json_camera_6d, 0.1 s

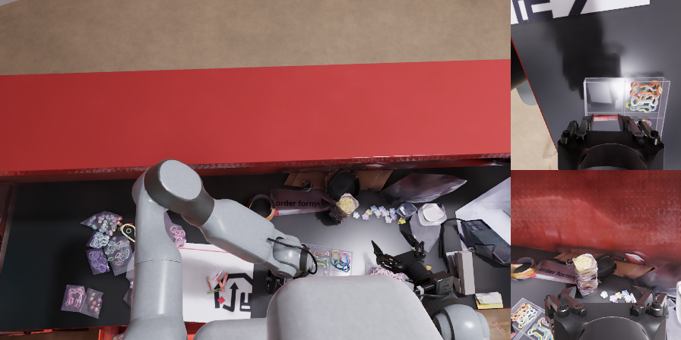R 368 188 1077, -25 -49 84, 95 -28 12, 89. L 153 326 1201, 24 41 88, 17 -91 38, 42. Camera 1271, 0 -38 -92
{"right": {"position": [0.368, 0.188, 1.077], "rotation": [-0.173, -0.826, -0.536, 0.954, -0.276, 0.118], "gripper": 0.089}, "left": {"position": [0.153, 0.326, 1.201], "rotation": [-0.956, -0.055, 0.289, 0.167, -0.910, 0.378], "gripper": 0.042}}

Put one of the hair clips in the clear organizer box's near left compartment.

{"right": {"position": [0.368, 0.188, 1.077], "rotation": [-0.173, -0.826, -0.536, 0.954, -0.276, 0.118], "gripper": 0.089}, "left": {"position": [0.151, 0.327, 1.206], "rotation": [-0.955, -0.069, 0.289, 0.181, -0.908, 0.379], "gripper": 0.035}}
